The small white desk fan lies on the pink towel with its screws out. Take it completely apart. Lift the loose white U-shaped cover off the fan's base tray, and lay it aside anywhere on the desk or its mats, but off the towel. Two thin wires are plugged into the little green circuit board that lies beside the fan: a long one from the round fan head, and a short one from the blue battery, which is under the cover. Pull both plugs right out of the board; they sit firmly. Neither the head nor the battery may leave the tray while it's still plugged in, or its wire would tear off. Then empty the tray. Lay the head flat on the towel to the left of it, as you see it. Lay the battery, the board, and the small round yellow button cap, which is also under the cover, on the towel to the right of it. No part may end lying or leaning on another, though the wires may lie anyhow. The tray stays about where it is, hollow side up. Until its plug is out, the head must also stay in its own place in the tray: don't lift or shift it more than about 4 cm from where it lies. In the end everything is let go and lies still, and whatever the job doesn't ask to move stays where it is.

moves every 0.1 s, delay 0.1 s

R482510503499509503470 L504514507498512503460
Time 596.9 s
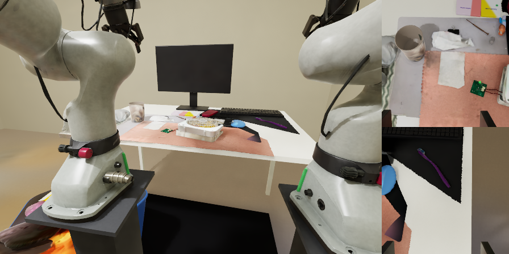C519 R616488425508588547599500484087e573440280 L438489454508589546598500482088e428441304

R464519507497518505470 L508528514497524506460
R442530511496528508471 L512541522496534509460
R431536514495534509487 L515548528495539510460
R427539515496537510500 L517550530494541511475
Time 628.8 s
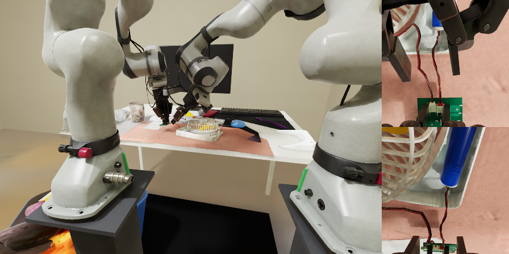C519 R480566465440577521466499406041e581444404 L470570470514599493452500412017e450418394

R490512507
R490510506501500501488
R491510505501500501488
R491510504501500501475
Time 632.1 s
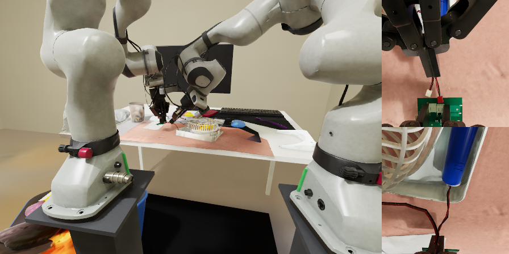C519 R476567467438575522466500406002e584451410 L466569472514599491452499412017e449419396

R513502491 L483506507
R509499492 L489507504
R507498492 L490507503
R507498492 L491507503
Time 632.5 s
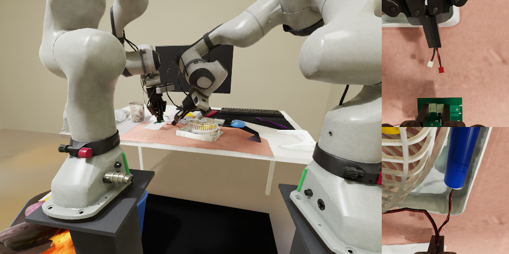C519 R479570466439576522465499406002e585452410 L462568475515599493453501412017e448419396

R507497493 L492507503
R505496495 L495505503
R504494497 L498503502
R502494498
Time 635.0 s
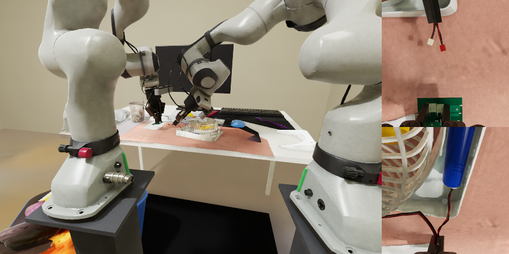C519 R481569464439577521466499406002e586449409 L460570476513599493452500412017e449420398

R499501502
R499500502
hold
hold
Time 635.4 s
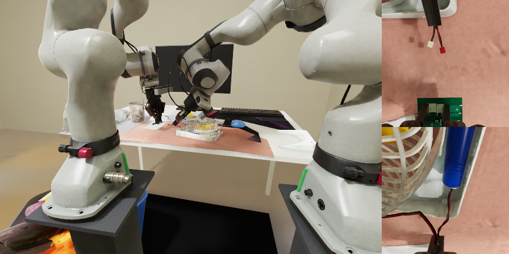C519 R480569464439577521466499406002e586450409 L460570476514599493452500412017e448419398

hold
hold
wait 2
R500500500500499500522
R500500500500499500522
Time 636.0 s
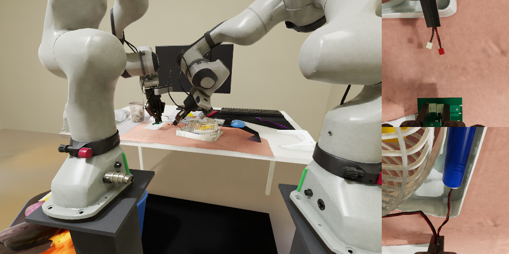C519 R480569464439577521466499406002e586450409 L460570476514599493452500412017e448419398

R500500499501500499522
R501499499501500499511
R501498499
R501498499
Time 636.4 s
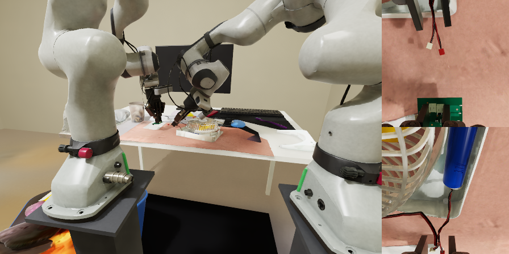C519 R480569464439577521466499406024e586450409 L460570476514599493452500412017e448419398

R501498499
R501498499
R501499499
R501500498
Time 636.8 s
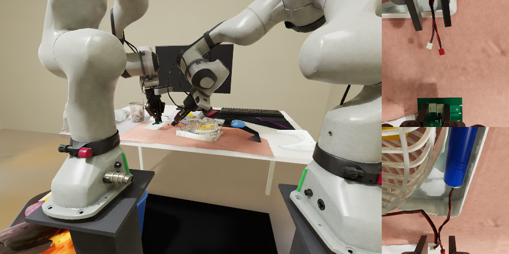C519 R480569464440577521466500406025e586450409 L460570476514599493452500412017e448419398

R502501498
R502501498
R502501498
R511489495
R521477492
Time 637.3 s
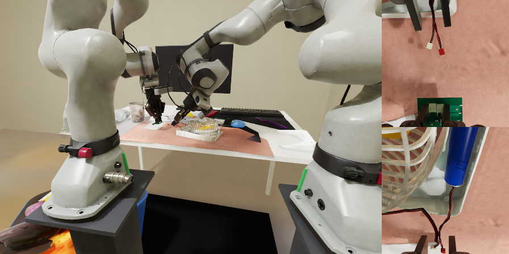C519 R480569464440577522466500406025e586449408 L460570476514599493452500412017e448419398

R535466489499499499500
R547459486500498498500
R569462482500494492500e493417416
R587469479500492487500
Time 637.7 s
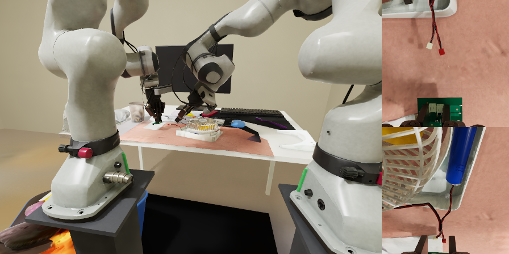C519 R486562463438576520468499405025e588441401 L460570476514599493452500412017e448419398

R601477475499490483500 L502484500
R607481473499489480500 L503468500
R607483473499489479500 L524463493
R605484473499489479500 L544463484500501502490
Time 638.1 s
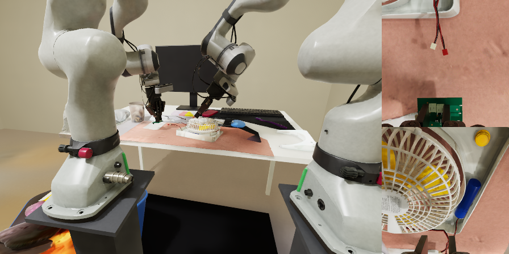C519 R511557459445583514480503402025e587423380 L460567476513599494453501412017e448419396

R603484474499489480500 L567474474
R601484475499488480500 L581487466500501504490
R601483476499488480500 L586497463500502505490
R600483477500487480500 L584502466501501506490
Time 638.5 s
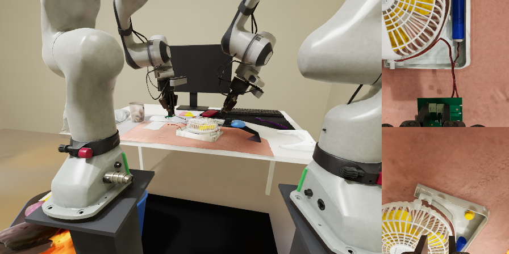C519 R540554453459591507492505400025e583415362 L481559470513599494454500411017e447416388

R599483477500487481500 L582503470503501506490
R598483477500487481500 L580504474503501506490
R598482476499486481500 L580505477503501506490
R598482476499486481500e489498469 L583507481503501506490
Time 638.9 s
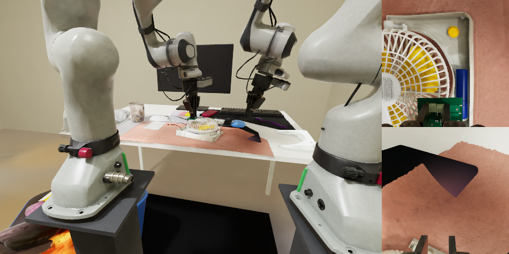C519 R569552447474597503507505400025e579413352 L508559458509599495455500411017e452416385

R595481477499487481500e491498473 L585509484503501507490
R592482478499488482500 L587510484502501507490
R577483480499489485500 L585514485502501507490
R565484481499491487500 L582517485502501508490
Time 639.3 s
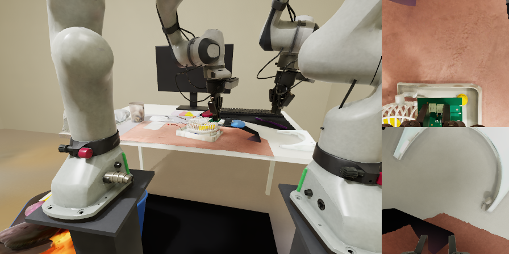C519 R596549442490599501520503402025e579413348 L534559448507600498455502411017e462419386

R543486485499494490500 L562531492501501508490
R525488488499496493500 L545543497501501507490
R514489491499498494500 L523550505501502506490
R510490492499499495500 L509552510501502505490
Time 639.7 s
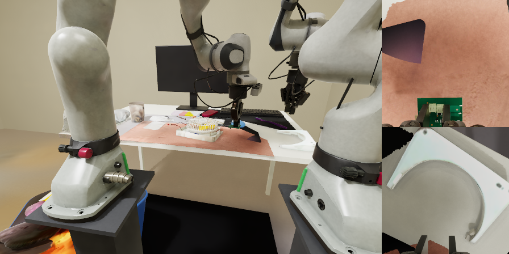C519 R607548440496600501526502403025e579413346 L553565442503600499456500410017e474425389

R510490492499499495500 L504544511502502503490
R510490492499499495500 L503536510502502503490
R508491493499500496500 L503522509502502502490
R505493494 L503512508
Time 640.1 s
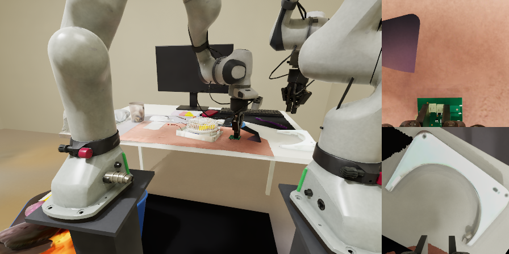C519 R609547439498600500528501404025e578413345 L554578442501600498455499410017e481431393

R502496497 L503506508
L502504507
R498501501 L502504507501502502514
R497502501 L501504507501502502507
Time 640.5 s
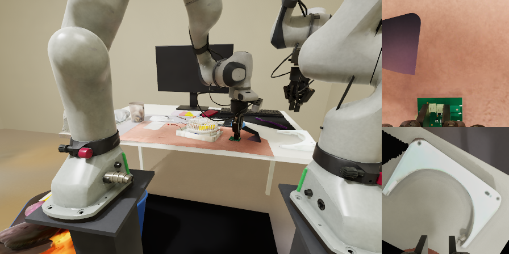C519 R610545438501600500527500404025e576413343 L555579443501600499455500411017e483432394

R498502502 L501504506501501502513
R498502502 L500505504500501502505
R499502502 L500504501500500502505
R499502502 L499502500
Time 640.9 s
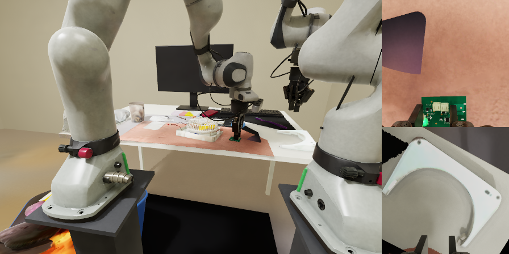C519 R610545438501600500527500404025e576413343 L555579445501600500454500411030e483433394

R499502502
R499502502 L499501499
R499502502 L499500499
R499502502 L499500499
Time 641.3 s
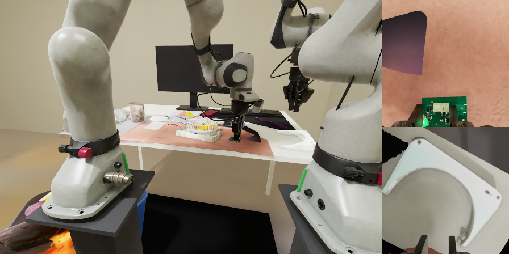C519 R610545438501600500527500404025e576413343 L555580445500600500454500411030e484433394

R499502502 L499500499
R500502502
R500501502
R500500502
R500499503
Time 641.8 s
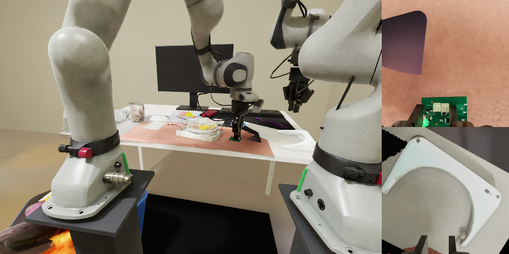C519 R610546437500600499527499404025e576413343 L555580445500600500454500411030e484433394

R500499503
R500499503
R500500502
hold
hold
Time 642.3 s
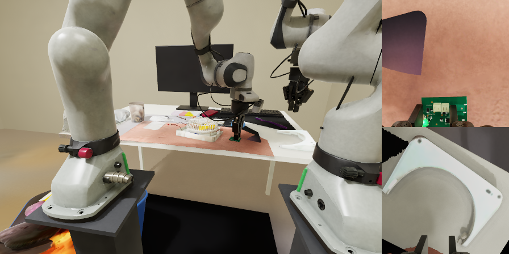C519 R610545438500600500527500404025e576413343 L555580445499600500454500411030e483433394

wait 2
L499483499
L499465499
L495441503
L490420507
L469426519
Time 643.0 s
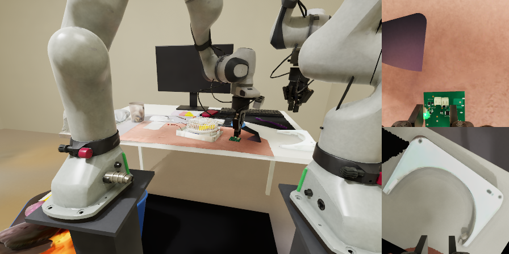C519 R610545438500600500527500404025e576413344 L555573445498600499454498411030e481430393

L449441528501499498500
L431466536
L421486538500500498500
L419496537
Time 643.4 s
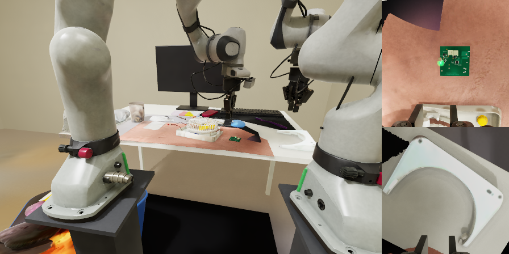C519 R610545438500600500527500404025e576413344 L542557455498600500457499410030e469422390

L423498536500501497500
L428497537501501496500
L430495537501500496500
L434493536501500496500
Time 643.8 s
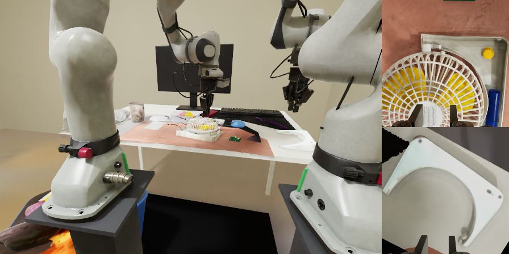C519 R610545438500600500527500404025e576413344 L517558468496600498459497409030e462420392

L437493535502501495500
L449499528502501495500
L460506521502501495500
L479514510502501495500
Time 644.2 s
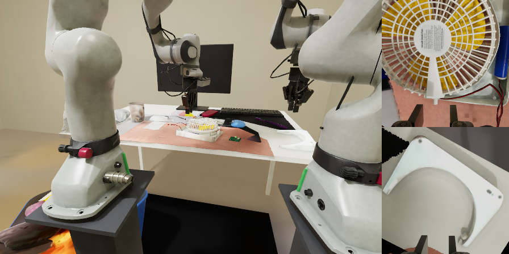C519 R610545438500600500527500404025e576413344 L497558480495600498460497408030e457420395

L494522504501501495500
L504519501501501495500
L507513501501501495500
L508506502501501495500
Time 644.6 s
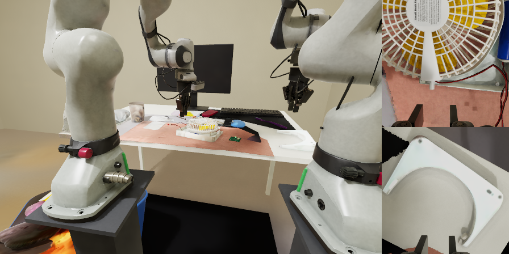C519 R610545438500600500527500404025e576413344 L492563481495600499460497408030e457421397

L508500502501501495500
L508497503501501494500
L508497503501501494500
L506497502501501495500
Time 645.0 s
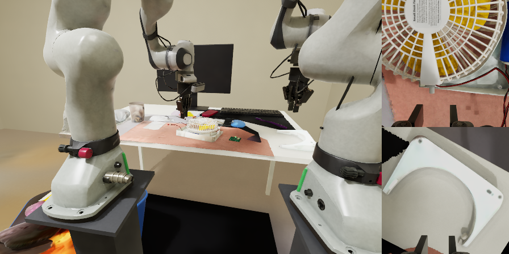C519 R610545438500600500527500404025e576413344 L493565481496600499460498409030e458422398

L502498501501501497500
hold
L499499498
L499499497
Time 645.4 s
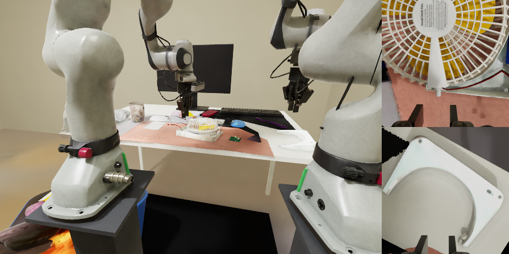C519 R610545438500600500527500404025e576413344 L494564483500600500459500409030e458422399

L500499496
L500498497
L500498498
L500498499
